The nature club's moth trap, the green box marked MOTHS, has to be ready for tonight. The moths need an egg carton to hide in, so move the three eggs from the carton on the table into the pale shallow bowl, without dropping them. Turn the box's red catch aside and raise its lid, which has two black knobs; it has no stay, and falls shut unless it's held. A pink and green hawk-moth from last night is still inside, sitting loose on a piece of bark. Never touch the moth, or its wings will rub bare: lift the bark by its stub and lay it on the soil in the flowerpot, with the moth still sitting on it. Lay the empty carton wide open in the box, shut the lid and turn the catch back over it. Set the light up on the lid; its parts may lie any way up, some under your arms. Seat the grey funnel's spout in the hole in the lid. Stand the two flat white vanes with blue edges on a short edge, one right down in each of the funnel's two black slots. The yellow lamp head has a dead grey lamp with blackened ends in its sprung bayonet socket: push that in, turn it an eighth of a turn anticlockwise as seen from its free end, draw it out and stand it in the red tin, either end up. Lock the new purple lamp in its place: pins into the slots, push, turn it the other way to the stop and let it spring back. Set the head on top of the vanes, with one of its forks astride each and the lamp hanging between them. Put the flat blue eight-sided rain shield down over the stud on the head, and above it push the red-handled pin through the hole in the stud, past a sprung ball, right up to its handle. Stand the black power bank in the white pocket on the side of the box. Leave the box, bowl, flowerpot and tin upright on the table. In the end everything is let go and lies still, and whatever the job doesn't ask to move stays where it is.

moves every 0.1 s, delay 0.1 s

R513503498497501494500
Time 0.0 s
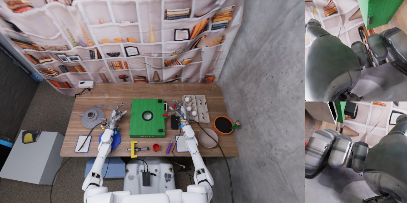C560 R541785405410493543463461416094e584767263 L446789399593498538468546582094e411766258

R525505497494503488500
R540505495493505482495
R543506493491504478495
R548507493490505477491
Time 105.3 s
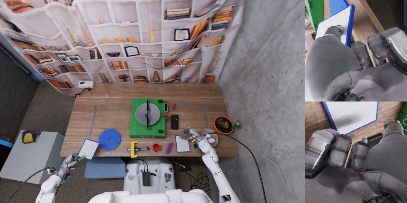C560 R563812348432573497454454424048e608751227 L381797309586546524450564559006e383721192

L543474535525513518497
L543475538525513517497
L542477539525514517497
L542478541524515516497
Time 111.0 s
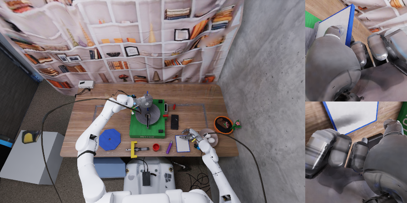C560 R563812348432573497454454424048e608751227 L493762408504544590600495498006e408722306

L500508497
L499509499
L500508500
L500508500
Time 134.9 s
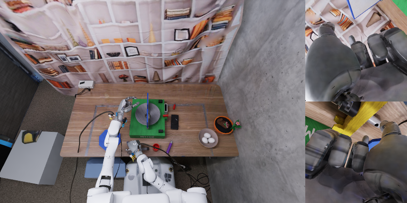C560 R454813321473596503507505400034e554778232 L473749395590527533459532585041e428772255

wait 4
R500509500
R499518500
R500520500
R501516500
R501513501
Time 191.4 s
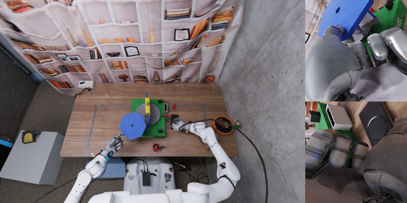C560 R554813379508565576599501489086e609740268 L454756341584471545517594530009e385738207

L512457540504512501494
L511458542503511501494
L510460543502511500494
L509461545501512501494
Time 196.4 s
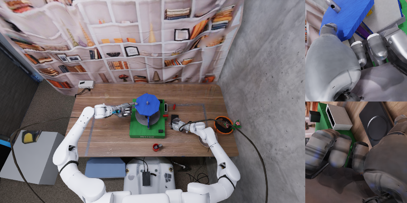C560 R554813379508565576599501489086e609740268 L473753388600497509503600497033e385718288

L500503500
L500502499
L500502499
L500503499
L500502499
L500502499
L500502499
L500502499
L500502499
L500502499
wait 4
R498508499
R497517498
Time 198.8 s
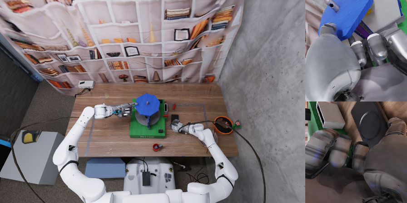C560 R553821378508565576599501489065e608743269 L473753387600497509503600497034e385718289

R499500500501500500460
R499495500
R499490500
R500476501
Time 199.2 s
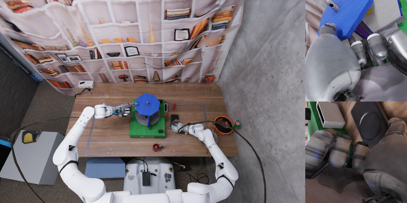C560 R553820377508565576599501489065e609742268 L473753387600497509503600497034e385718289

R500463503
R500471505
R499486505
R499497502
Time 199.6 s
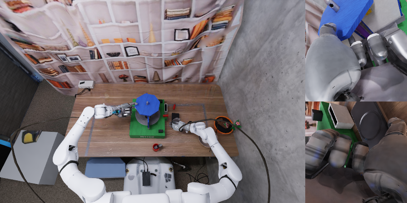C560 R553811378508564576599501489065e611738268 L473753387600498509503600497034e385718288

R500498502
R500497502
R499497502
R499497502
R499498501
R499498501
R499498501
R499498501
R499498501
R500498501
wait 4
R501493501496504505490 L490500500
R501487500492508510490 L480501499
R505480504490512514490 L472498500503501502500
R505477504488515517490 L471496499507503504500
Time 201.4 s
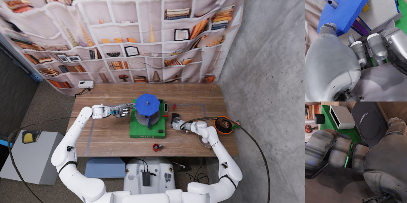C560 R552807377505573568597512479065e611738269 L466754387600499507501600499034e383717286

R506476507488516517490 L478491497513507508500
R505476508488515517490 L487488495518511512500
R503476511487515517490 L498482495521513512500
R501476514487516517490 L503479495521513512500
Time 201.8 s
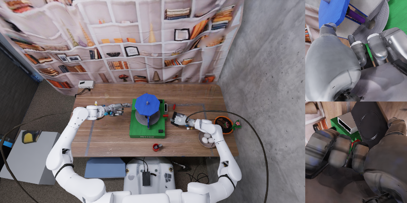C560 R553797379498586551584528454065e609738271 L459751386599516496485596523034e380714283

R499476516488516517490 L511476495521514511500
R498477517488515517490 L516474496521515510500
R496477520487515518490 L523471497521516510500
R494477522486516518490 L528470498521516510500
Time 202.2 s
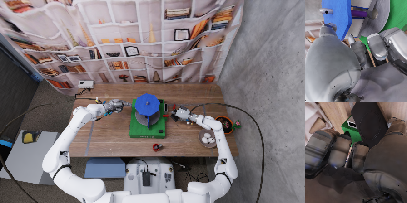C560 R551788385485593534563536430065e606741275 L463742385591537484476581554034e379711282

R492479525486516517490 L536470499519518509500
R490480526487515517490 L540471499518519510500
R487481527487515517490 L543473500516520510505
R486482528486514517490 L545475501515521511505
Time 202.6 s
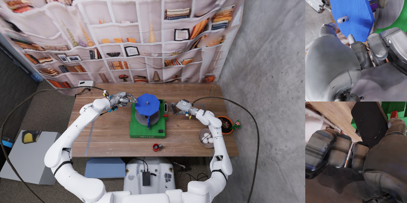C560 R546779395468593519535530411065e600743280 L477731386578557474482560578036e384706290

R484484530486514517490 L541485504512522513500
R484486531486514517490 L536494505509522514500
R483493528485513517490 L523507506505518513500
R483499526485513517490 L512515506502515512500
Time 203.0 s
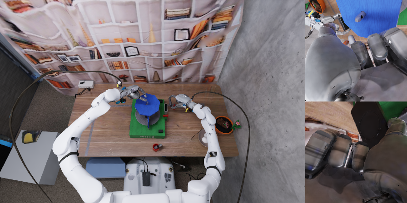C560 R540774407449586507510514402065e593746286 L492728388555574462498546589038e392700301

R488511516487510515490e479510510 L503512505500507507500
R491520507490507513490 L502504502
R498520503495505507490
R500517501498502502490
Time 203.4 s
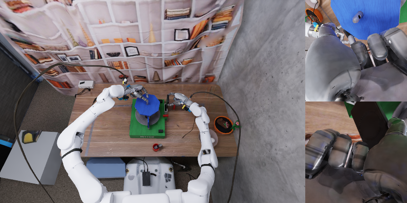C560 R537781411436577502497500400065e586749289 L492731389548578459501546589038e397697304

R499507500
R498502500
R497499501
R497499501
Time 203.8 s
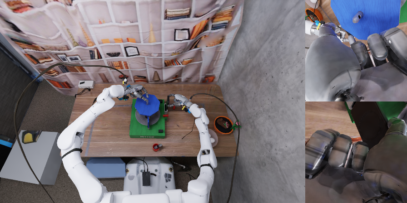C560 R537783411436577501497499400065e586749289 L492731389548578459501546589038e397697304

R497498500
R497498500
R497498500
R498499500
R498499500
R498499500
R498499500
R498499500
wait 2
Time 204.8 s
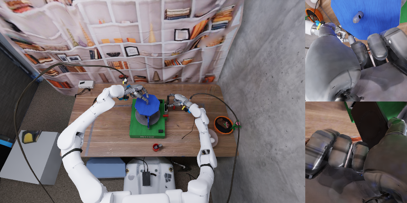C560 R536782411436577502497500400065e585749289 L492731389548578459501546589038e397697304

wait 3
R498502499499499500490
R496504498498498500490
R496506498
R497506499498499501490
R499507499
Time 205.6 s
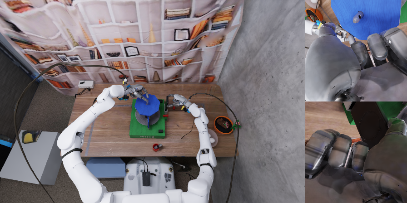C560 R535784411435576499499497400065e584749290 L492731389548578459501546589038e397697304

R500507500
R500508500
R500508500
R500509500
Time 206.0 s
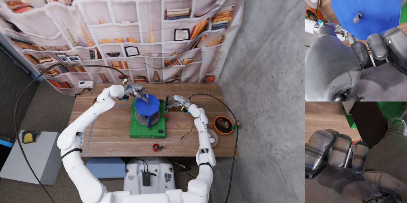C560 R535787411435576498499497400065e583748291 L492731389548578459501546589038e397697304

R500509500
R500505500
hold
hold
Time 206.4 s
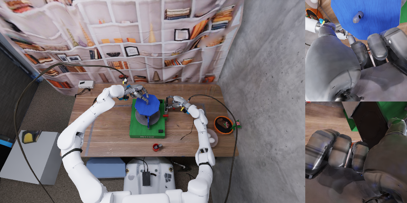C560 R535789411435576498499497400065e583748292 L492731389548577459501546589038e397697304

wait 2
R500509499
R500517499
R501522499
R501521500
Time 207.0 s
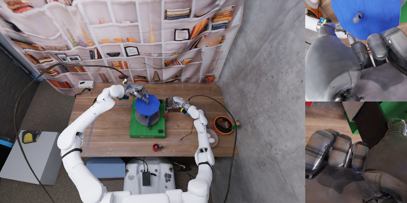C560 R535795411435576498500497400065e581748293 L492731389548577459501546589038e397697304

R501516501
R500512500
R500505500
R500502500
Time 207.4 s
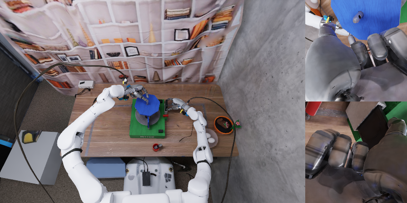C560 R535799411435576498499497400065e579747295 L492731389548577459501546589038e397697304

R501500500500500500526
R500500500500500500526
R500500500500500500521
hold
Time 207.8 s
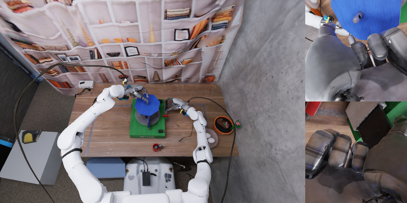C560 R535799411435576498499497400085e579747295 L492731389548577459501546589038e397697304

R501502499
R501502499
R501502499
R501503499
R501503499
R501503499
R501503499
R501503499
R500503499
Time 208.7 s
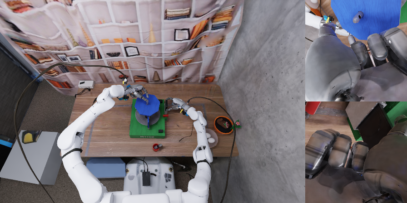C560 R535799411435576498499497400086e579747295 L492731389548577459501546589038e397697304

R500503499
R500503499
R501503499
R501503498
R501503498
R501504498
R502505498
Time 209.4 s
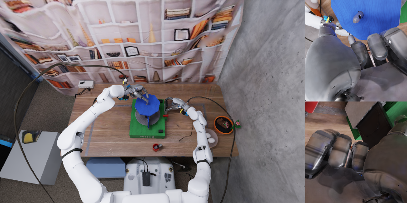C560 R534798411435576498500498400086e579747295 L492731389548577459501546589038e397697304

R502505498
R502504498
R501504498
R501504498
R502504498
R502504498
R507496498
R512487499
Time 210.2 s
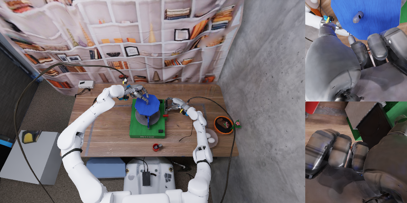C560 R535798411435576498500497400086e580747294 L492731389548577459501546589038e397697304

R520476500500503500500
R524471500499505500500
R528489503497513500484
R530509508496522499484
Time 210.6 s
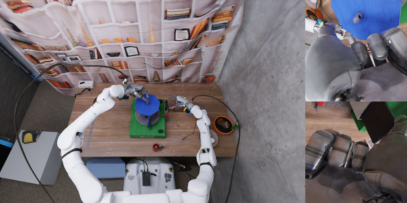C560 R545788413434575503489495401079e585750289 L492731389548577459501546589038e397697304

R524530507495525497484
R517537508495525496491
R509538507495525496492
R506536506495525496495
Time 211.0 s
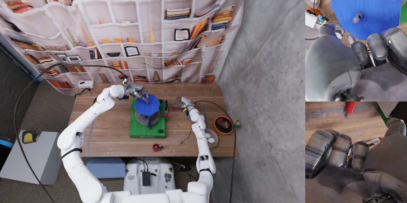C560 R555801419444580522452491413059e582758281 L492731389548577459501546589038e397697304

R501531504495524495500
R499527503495524495500
R496521502495524495500
R495517501494525494500
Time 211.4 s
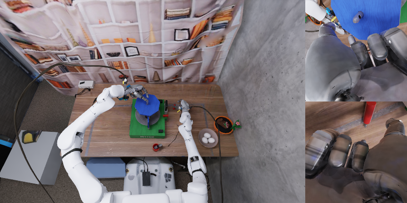C560 R557813420464586536420492440057e565762284 L492731389548577459501546589038e397697304

R494512501495521495500
R493508501496517496500
R499505500497509497500
R500502500
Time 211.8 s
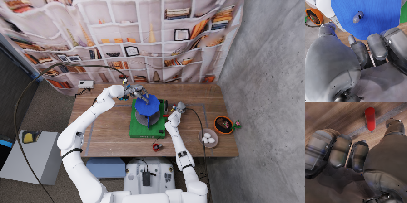C560 R554815421475589538410493457057e554760289 L492731389548577459501546589038e397697304

R504502499
R502502499
R502502499
R501501499
